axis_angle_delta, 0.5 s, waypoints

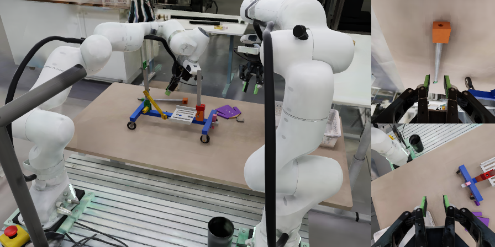R 423 -239 232, -53 12 -84, 36 93 -10, 37. L 626 169 63, -10 47 -88, -98 -21 -1, 30. Camera -731 -326 829, 80 24 -55, 29 -96 0

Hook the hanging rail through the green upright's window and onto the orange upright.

right gripper: 3.7
left position: 0.1 -0.2 -0.2; rotation: 0.40 0.16 -0.90 0.6; gripper: 3.0
